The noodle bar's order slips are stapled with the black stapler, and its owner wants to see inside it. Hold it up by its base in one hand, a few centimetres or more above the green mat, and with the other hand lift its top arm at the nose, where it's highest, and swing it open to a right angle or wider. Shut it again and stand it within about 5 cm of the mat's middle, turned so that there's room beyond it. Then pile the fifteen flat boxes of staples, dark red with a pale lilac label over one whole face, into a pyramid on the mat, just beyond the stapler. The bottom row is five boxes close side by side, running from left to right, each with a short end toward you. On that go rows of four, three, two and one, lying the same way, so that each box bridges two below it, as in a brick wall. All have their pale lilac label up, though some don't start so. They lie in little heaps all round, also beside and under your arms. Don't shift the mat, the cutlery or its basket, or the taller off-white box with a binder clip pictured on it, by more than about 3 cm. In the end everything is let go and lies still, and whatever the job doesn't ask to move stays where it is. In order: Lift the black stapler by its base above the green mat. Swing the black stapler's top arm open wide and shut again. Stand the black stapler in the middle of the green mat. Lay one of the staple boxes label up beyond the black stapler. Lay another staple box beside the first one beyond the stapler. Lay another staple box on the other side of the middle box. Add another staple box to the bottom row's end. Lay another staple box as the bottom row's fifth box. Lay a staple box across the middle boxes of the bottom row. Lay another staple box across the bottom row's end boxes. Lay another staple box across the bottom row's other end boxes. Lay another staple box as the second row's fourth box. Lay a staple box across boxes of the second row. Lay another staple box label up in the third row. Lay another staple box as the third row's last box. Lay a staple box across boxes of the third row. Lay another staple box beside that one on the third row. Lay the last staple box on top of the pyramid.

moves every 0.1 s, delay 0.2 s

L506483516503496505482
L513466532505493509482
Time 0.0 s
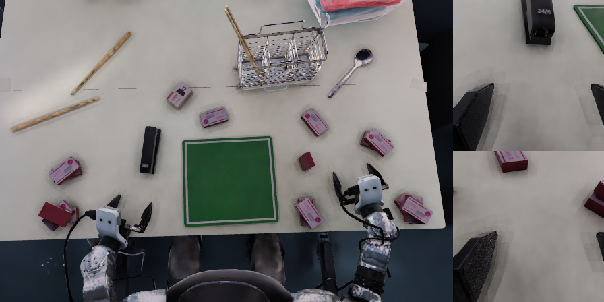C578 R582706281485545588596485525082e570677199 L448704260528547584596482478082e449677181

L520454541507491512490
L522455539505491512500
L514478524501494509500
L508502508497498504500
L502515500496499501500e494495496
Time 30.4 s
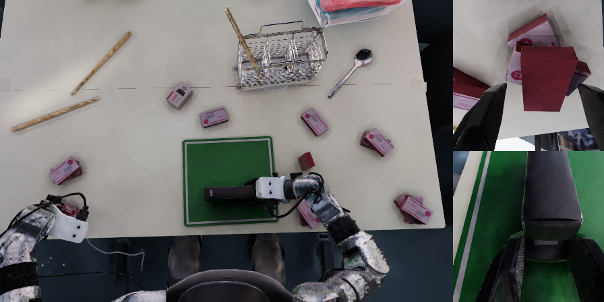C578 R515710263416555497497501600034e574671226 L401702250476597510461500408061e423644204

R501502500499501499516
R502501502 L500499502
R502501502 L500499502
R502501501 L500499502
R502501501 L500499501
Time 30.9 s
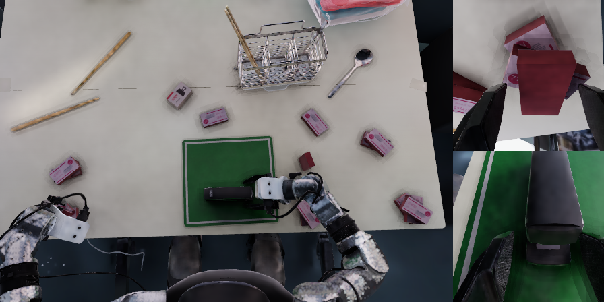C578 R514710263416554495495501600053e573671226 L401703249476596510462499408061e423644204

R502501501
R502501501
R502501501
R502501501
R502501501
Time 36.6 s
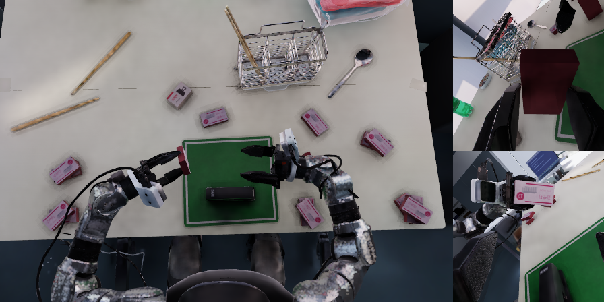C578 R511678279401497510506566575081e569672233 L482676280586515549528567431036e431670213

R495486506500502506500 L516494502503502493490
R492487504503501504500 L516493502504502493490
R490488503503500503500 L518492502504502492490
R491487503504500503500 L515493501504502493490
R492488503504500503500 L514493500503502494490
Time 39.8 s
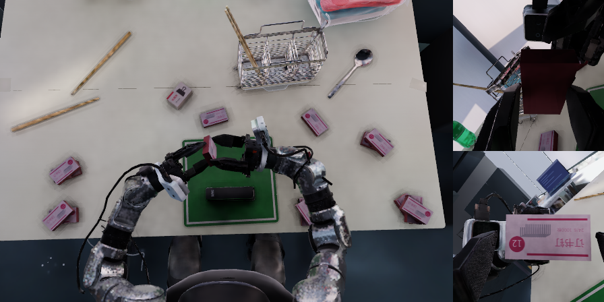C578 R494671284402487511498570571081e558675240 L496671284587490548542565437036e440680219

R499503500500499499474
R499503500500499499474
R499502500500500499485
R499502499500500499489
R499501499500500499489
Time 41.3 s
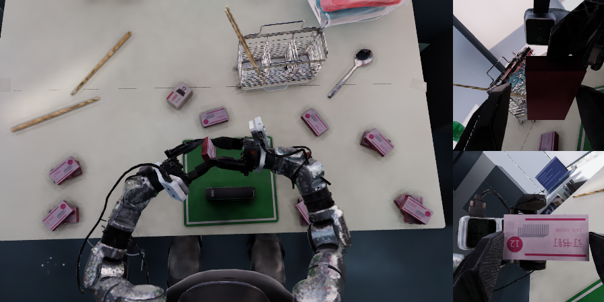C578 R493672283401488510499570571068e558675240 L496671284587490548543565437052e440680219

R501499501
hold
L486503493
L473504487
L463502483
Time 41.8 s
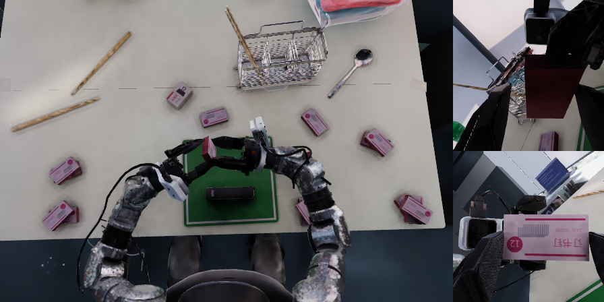C578 R494672284401488511499570571068e558675240 L495672283587490548542565437052e440680218

L473498490
R501503500503498495490 L475499496498493496529
R503507500506496490490 L473501501494486494529
R503513500508494486490 L467503503491481493518
R504517500508494485490 L467500505491480493500
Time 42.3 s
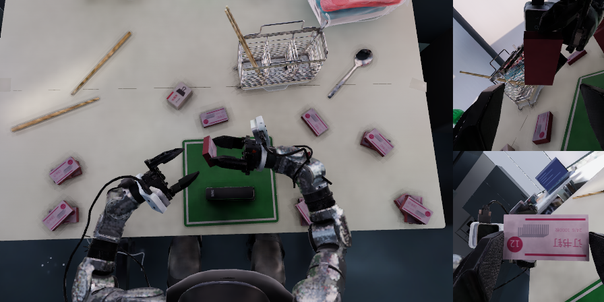C578 R494672284401489510500568573068e558674240 L484674278585490552546562437071e436677211

R504517500508494484490 L466501505491480493500
R505516500508494484490 L466502504491480493500
R504516500508494485490 L466502503491479493500
R505516500508494485490 L466502503491479493500
R505516500509495485490 L466503503491480493500
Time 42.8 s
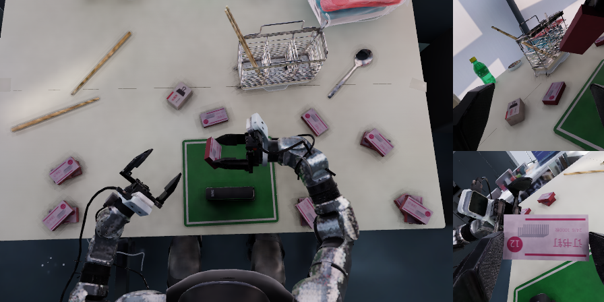C578 R495677283400509500505558582068e560669244 L470676278565492576570547446081e435675199

R506516501509495484490 L466504503490480493500
R505515501509494484490 L466505503490480493500
R505514501510494485490 L466505502490479493500
R506515502509495485490 L466505502490479493500
R507515502509495485490 L466506501489479493500
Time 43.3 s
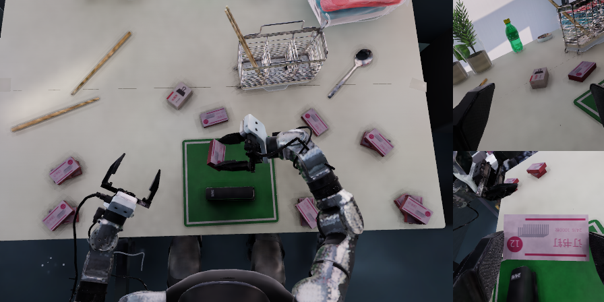C578 R497682283405530493508545589068e560665247 L456679279538498592588532464081e435672191

R506514502509494484490 L466506501489480493500
R507514502510494484490 L466507500489480493500
R507514502510494484490 L465507500489480493500
R507514502510495485490 L465508499489480493500
R507514502509495485490 L465508499489480494500
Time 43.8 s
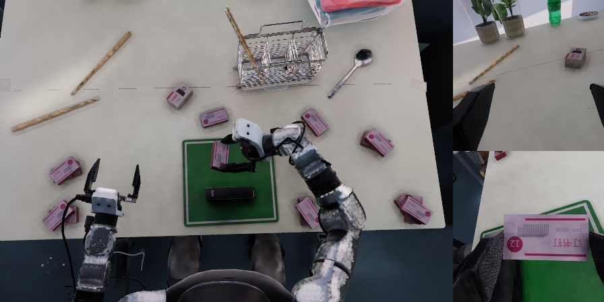C578 R499687283413549490507531595068e560661249 L442681280509510599598517490081e435670188

R508513503510495485490 L466509498489480494500
R508513504510495484490 L466508498488480494500e498502507
R508513504510495484490 L466507499489480493500
R508513505510495484490 L465508498489479493500
R508513505510495484490 L464510497488479493500
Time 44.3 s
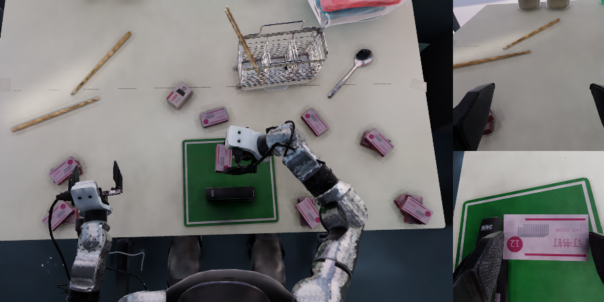C578 R501692283426566490502517599068e560658251 L428684279482525595598506517081e434670190

R508513505509496486490 L465510496488480494500
R507513504508497489490 L469508496489483495500
R505511504506498492490 L473507496491486496500
R503506505504499495490 L481505497494491498500
R502506505503500497490 L484504497496492498500
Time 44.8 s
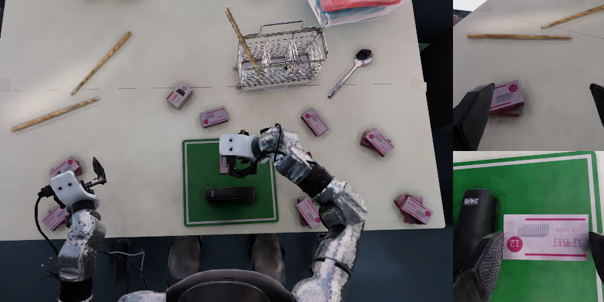C578 R503698283440579493496506600068e559657252 L416687279461541583591501542081e432671196

R501506505503501498490 L485502498496492499500
R502508505502501498490 L484502498496492499500
R502509504 L485502498496493499500
R502508504 L485502497497493499500
R503508504 L486501498497493499500
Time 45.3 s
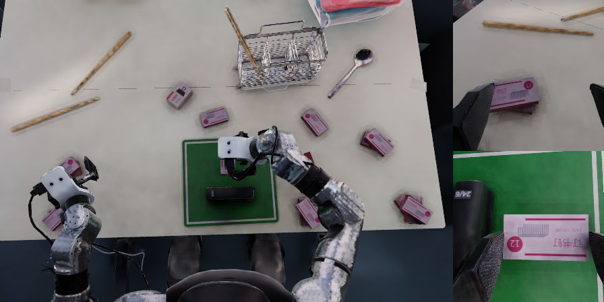C578 R503700283442581494495504600068e558657252 L411688279455548575586500552081e431671200

R502507504 L486500498497494499500
R502505504 L490500499498496500500
R502503504 L492500498499497500500
R503502504 L494499499
R502502504 L495499499
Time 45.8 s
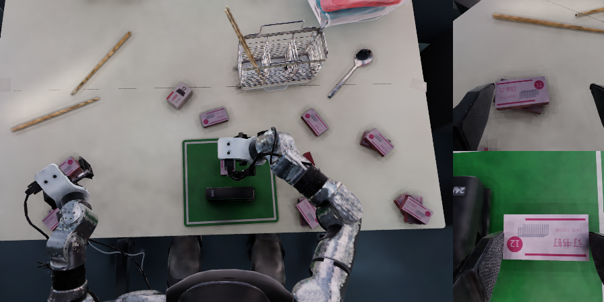C578 R503703283442581494495504600068e558659252 L408689278451551571582500557081e431670202

R502502504 L495499499
R502501504 L495499499
R501500502 L496498499
L497498499
L498499500
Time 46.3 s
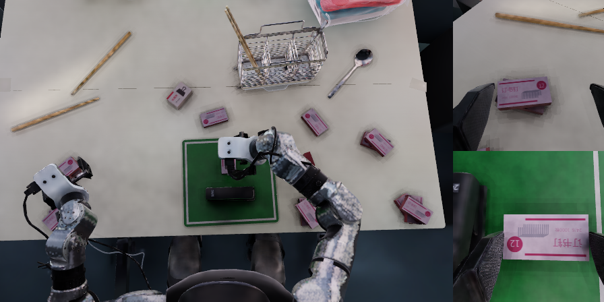C578 R504703284443582495496503600068e557659252 L408689278450552570582500558081e431670202

hold
hold
hold
hold
R500504502502500501490 L495501501495497496500
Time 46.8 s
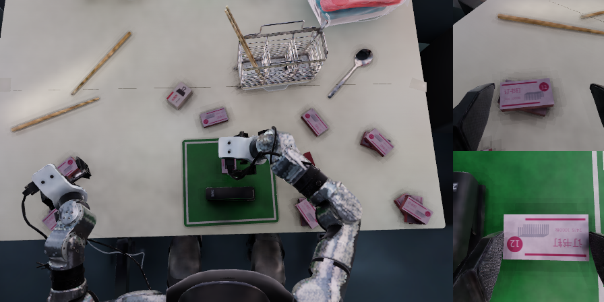C578 R504703284443582496496503600068e557659252 L407689278450551570581500558081e430670203

R501508504503500502490 L490503502489494492500
R501513503503500501490 L486505502485492488500
R501515502 L486508500483491487500
R501513501 L492521498488494490500
R502512500 L498530497493497494500
R502508500 L501525497497500498500
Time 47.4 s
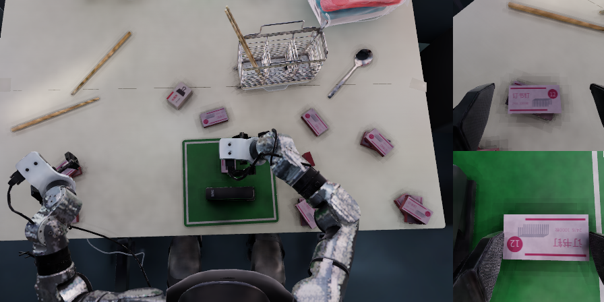C578 R504707285442581498496500600068e557661251 L402689280450566557575500566081e428666211

R501505499 L499518499
R501504499 L500516500e506511500
R501504499 L500518500e507512500
R501504499 L500514501
R501504499 L498508501
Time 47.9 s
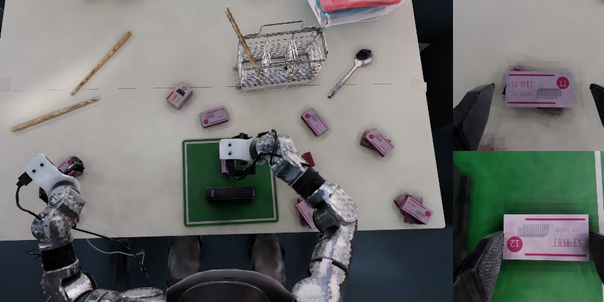C578 R504708285441581498496499600068e557662251 L402698279453570553574499567081e429668212

R501504499499500500514 L500509501
R501504499499500500513 L501509501
R501502499499500500509 L501510501
L501510500
L501508500
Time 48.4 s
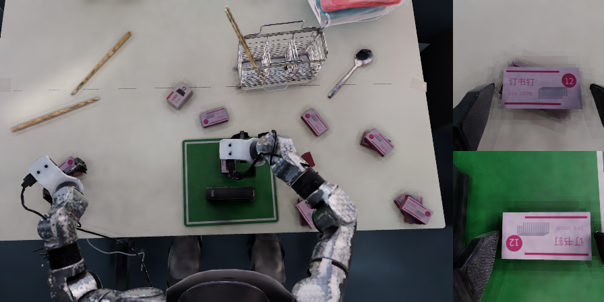C578 R504709285441581498496500600079e557662250 L401703279452570553574500567081e430671212

L501505500
L501503500
L502502500
L502502500
hold
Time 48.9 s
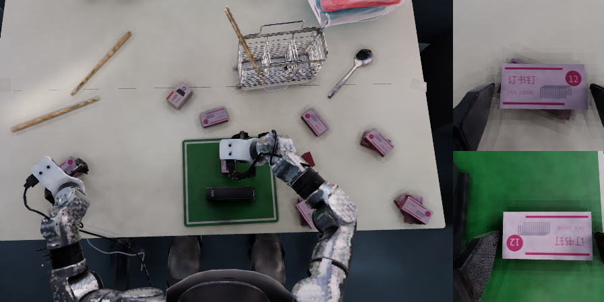C578 R504709285442581498496500600079e557662250 L401705279452570553574500567081e431671211

hold
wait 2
R501487500
R501474500
R506469496501499499500
R510472490500497498500
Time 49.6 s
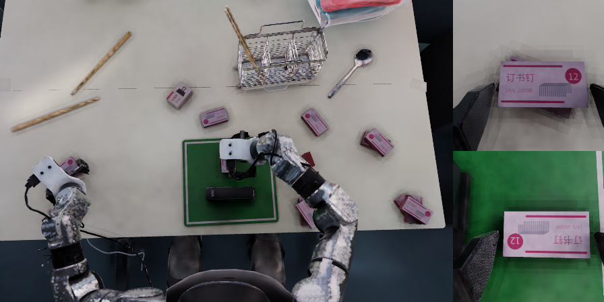C578 R505707285442582498496499600079e557661251 L402705279452570553574500567081e431672211

R515476486500495497500 L500500501500500500474
R515476485500494498500 L500500501500500500474
R518483484500493497500 L500500501500500500484
R520488482501493497500 L500500500500500500488
R521492481501492496500 L500490500500500500460
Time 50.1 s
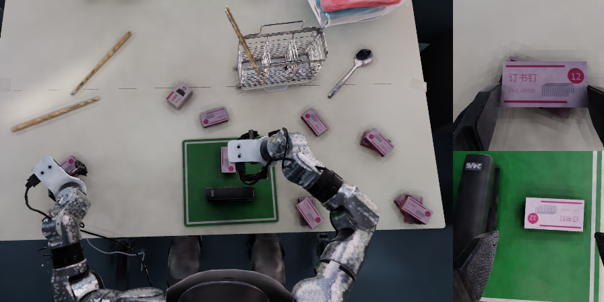C578 R511696281447585496490498599079e564654249 L402705279452570553574500567067e431671211

R522494480501491496500 L500480500500500500460
R523496481501491496500 L512481502501508499460
R525498481501491496500 L524487504502516499490
R524498480501490496500 L532495504501522500490
R526499481502491495500 L534495504501524500490
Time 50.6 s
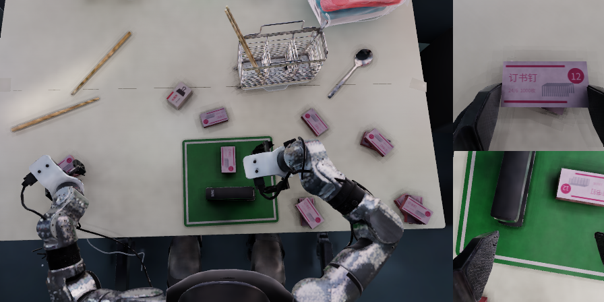C578 R522693273453588491478498598079e572650244 L403701279454570555577501563067e430670211

R526499481502491495500 L534496504500524500490
R526499481502491495500 L533497503500524501490
R526499481502490495500 L534497503500523500490
R526499481502491495500 L533497502500523501490
R526499482502491495500e509481479 L533498502500523500490
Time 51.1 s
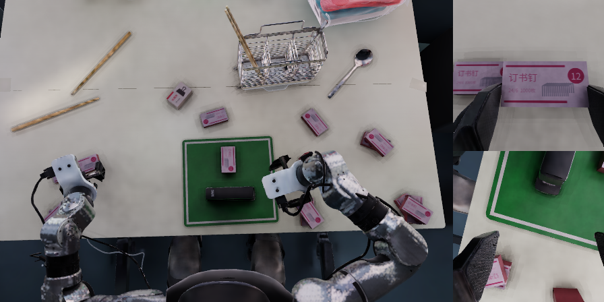C578 R534692265462592487465499594079e579645235 L418700281477570568594499533067e428667207

R526499482502491495500e507480479 L532499501500524501490
R527501480501491495500 L533499501500523500490
R526502478500490496500 L533498501500523501490
R526501479500491495500 L533498501500523500490
R526501479500491495500 L532497502501523500490
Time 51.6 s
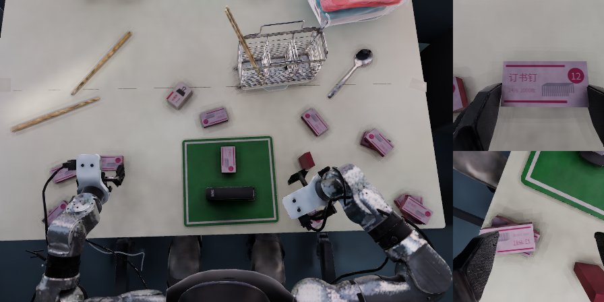C578 R546691257472595487453498588079e583637226 L433699282502570571600499498067e426663207

R519506485500494497500 L532498502501523500490
R511512491500496499500 L532498502501523501490
R505517496 L532498501500523501490
R504519498 L532499501500523501490
R504514498 L531500500500523500490
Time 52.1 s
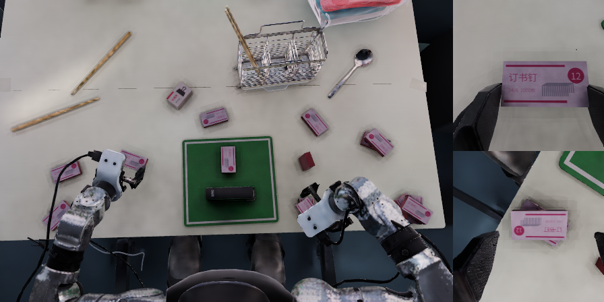C578 R554693252477596485443499582079e584632220 L448698283527569567593499463067e425660211

R504508498 L531501500499523500490
R504504498 L529501500499522501490
R504503498 L529501500499522501490
R504503498 L529503499499522501490
R503503498 L529502500499522501490
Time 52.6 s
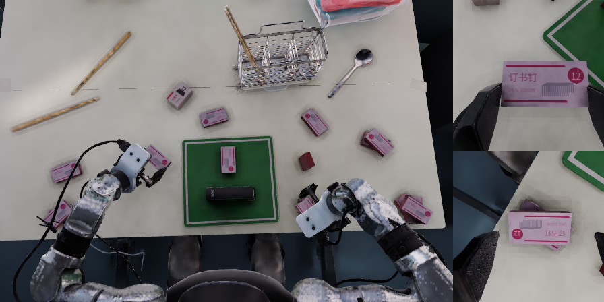C578 R554696252477596486443499582079e584634221 L463697284549569553574499433067e426659219

R502502498 L529501501500522501490
R501501499 L529502500499522501490
L529502500499522500490
L528501501499522500490
L528501502500522501490
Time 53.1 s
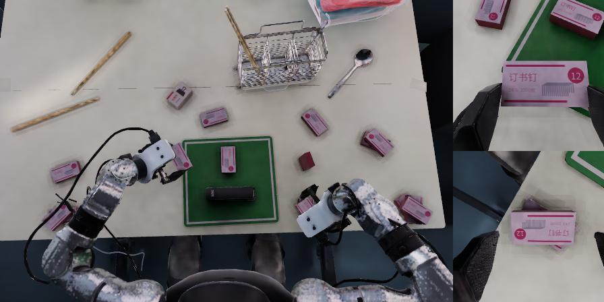C578 R555697251478596485444500583079e584634221 L476696285563569535549499413067e429660228

L529500502500522501490
L517501502500514501490
L515500502500512500490
L515498502501512500490
L520496503501514499490
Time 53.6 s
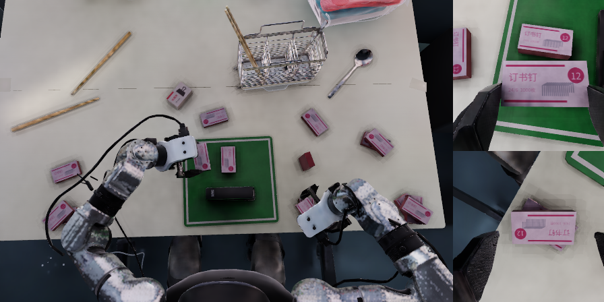C578 R555697251478596485444500583079e584634221 L489697285571570511517498401067e437661239

L511497503501509500490
L505502503501504500490
L502505503
L504505503
L503506503
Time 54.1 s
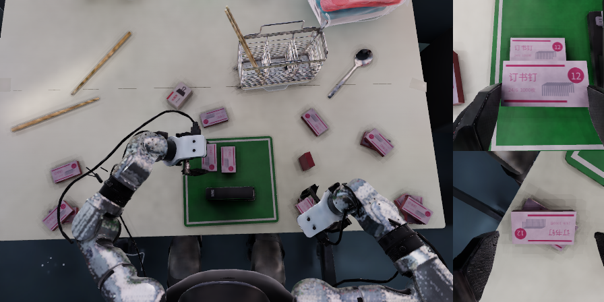C578 R555697251478596485444500583079e584634221 L494698285572570501503498400067e441661243

L503505503
L503506503
L503505503
L503502503
L502499503
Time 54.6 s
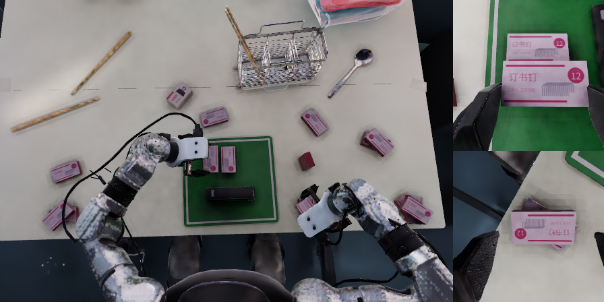C578 R555697251478596485444500583079e584634221 L495701285571570500502498400067e442663243

L502497502
L502497502
L502497502
L501497502
L501498502
L501498502
L501498502
L500498501
hold
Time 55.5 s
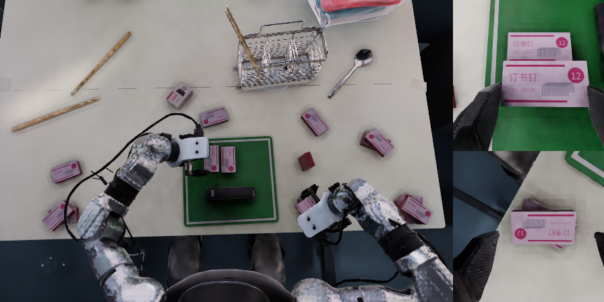C578 R555697251478596485444500583079e584634221 L495702285572570501503499400067e442664243

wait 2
R502513500500500499500 L499506499501500500490
R503526501501500498500 L497512499502500500490
R503529501 L498517498
R503523502 L500519498
R502513501 L503517498
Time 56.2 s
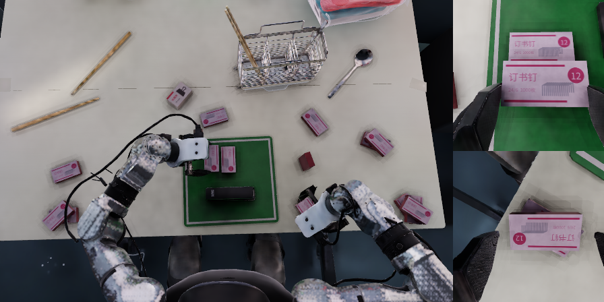C578 R555702251478596485444500583079e584636222 L495703285572569503503501400067e442664243

R501506501 L503515498
L501510498
L500507497
L499505497499500501514
L499504497499500501512
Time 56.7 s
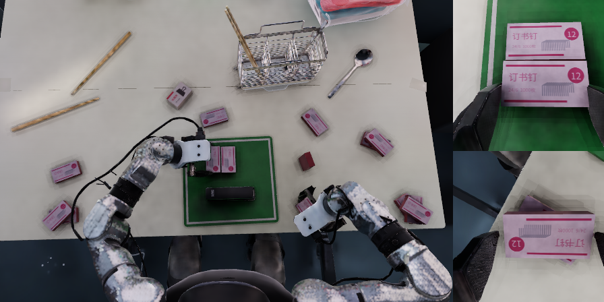C578 R556706251479597486444500583079e584639223 L496708286572569503503502400067e444666243

L499504497499500501510
L499504497
L500503497
L500502498
R500500500500500499476
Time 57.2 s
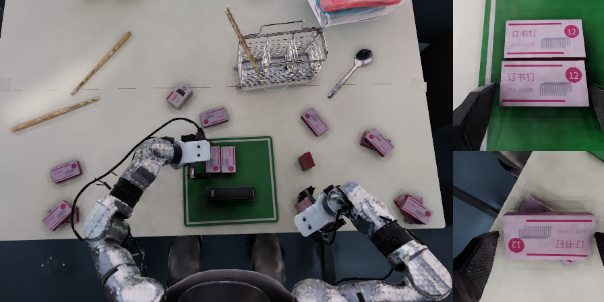C578 R556706251479597486444500583079e584639223 L496709285572569503503501400078e444667243

R500500500500500499476
R500500500500500500487
R500500500500500500489
R500500500500500500489
R500500499500500500489
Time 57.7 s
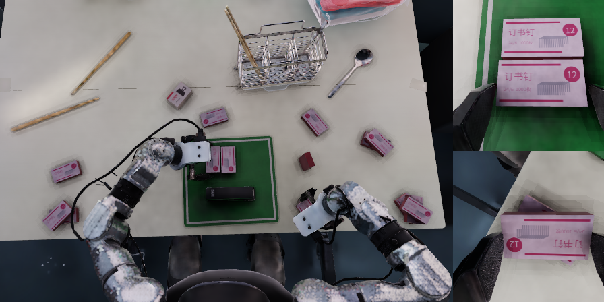C578 R556706252480597486444500583068e584639223 L496709285572570503503501400078e443666242

L500487500
L500474500
R500493500 L486474496502503503500
R500487500 L475481490503507506500
R500482501 L466490487504508510500
R491485507500503501490 L467492485505510510500
R484488513500506501490 L464495484505510511500
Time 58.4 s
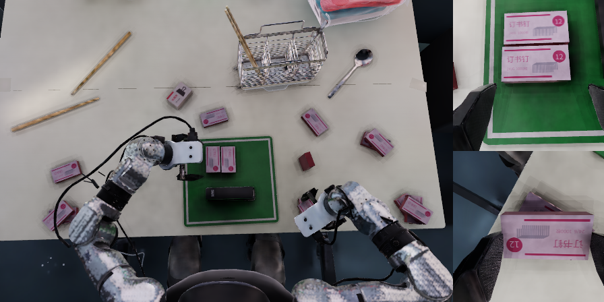C578 R557704252481597486444501583068e584638223 L488702283566575502500503400078e438661240

R480492517500509501490 L464495485505510511500
R480492518500510501490 L464494485505510512500
R481492518500510501490 L463494486505510512500
R481492518500509500490 L462495486505509512500
R481492518500509500490 L462495486505509511500
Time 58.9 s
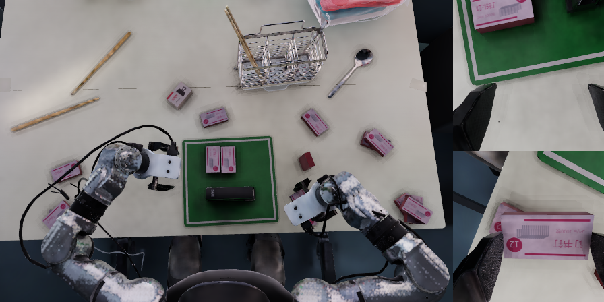C578 R550700257480597488451500587068e583640227 L472700276552586499485508401078e430654234

R481492518500509500490 L462494487506510511500
R482492519500510500490 L463493488506510511500
R482492519500510500490 L462493488506510511500
R482493519500510500490 L461493487505509512500
R483493518500510500490 L461493488505509511500
